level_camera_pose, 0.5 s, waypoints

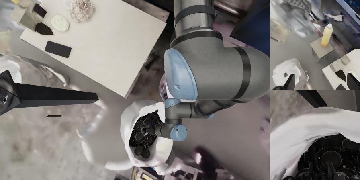R -32 932 -168, -55 83 -7, 63 47 62, 28. L -870 153 321, -21 88 42, 88 -2 48, 88. Camera 861, -9 99 7, 100 9 0
R492733208445583493563547562028 L282538330479588542588498548088

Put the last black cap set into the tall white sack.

R516693207445583493563547562028
